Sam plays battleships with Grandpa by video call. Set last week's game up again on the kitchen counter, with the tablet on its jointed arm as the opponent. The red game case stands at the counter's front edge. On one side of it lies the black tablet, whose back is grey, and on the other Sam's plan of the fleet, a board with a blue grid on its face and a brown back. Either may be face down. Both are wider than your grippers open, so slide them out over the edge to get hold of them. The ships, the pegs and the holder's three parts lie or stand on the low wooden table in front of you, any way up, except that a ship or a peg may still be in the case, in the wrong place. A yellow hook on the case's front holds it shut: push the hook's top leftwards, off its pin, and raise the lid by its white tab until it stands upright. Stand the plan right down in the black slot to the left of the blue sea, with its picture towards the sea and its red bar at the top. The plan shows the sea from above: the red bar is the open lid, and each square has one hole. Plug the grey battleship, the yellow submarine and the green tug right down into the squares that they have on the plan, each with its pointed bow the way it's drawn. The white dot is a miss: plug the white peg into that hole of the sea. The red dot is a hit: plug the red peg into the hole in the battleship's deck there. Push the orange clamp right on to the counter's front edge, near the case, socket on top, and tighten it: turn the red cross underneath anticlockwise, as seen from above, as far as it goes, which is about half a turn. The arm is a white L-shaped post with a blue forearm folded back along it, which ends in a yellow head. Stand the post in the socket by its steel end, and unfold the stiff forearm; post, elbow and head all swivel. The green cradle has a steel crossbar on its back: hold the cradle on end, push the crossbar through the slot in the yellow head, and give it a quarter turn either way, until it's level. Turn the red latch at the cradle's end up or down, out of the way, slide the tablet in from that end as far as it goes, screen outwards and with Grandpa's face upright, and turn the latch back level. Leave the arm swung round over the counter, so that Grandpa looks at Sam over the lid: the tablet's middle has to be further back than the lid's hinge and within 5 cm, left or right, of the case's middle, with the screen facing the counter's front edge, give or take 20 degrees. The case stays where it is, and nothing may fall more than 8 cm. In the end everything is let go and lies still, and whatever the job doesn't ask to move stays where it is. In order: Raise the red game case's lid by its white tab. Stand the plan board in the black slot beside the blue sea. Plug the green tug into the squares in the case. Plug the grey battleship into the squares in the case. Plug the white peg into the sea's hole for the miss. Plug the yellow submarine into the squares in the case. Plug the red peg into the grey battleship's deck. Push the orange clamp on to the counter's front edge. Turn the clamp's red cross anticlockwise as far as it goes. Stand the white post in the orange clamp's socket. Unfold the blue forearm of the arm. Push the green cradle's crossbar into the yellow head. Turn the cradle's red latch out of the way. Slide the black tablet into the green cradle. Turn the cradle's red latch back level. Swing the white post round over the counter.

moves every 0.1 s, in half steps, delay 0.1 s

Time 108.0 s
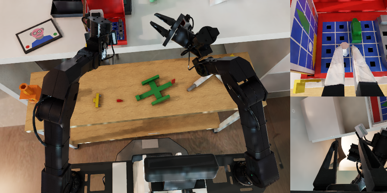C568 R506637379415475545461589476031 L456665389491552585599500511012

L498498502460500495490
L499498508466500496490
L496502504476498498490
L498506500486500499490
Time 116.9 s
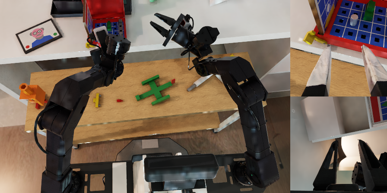C568 R506637379415475545461589476031 L457667372465545582591498540042

L466522446480486473500
L465528452480484473500
L465532456480484473500
L468534462480484473500
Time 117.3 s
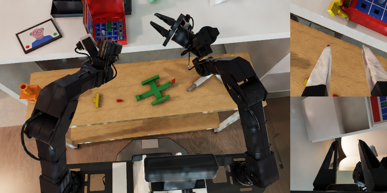C568 R506637379415475545461589476031 L451672362468563571585486550042

L468534464480484473500
L470538468480484473500
L470540470480482473500
L474540474480482473500
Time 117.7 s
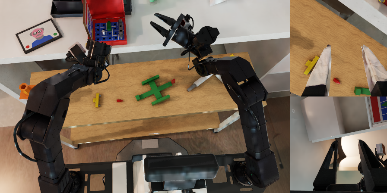C568 R506637379415475545461589476031 L446680355476578558575477562042

L476540476480482475500
L475540478482480475500
L477542480482480473500
L479540481482480473500
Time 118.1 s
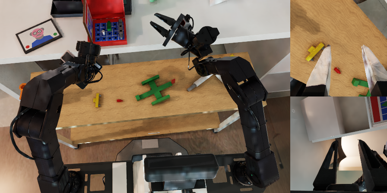C568 R506637379415475545461589476031 L442688350485588545562473574042

L479540481480480473500
L483540483480480473500
L483540487482480473500
L485540487482480473500
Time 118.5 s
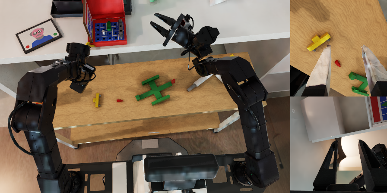C568 R506637379415475545461589476031 L439696346499595531545473585042

L485538485482478473500
L487536485482478475500
L489536485482478475500
L491536485482478475500
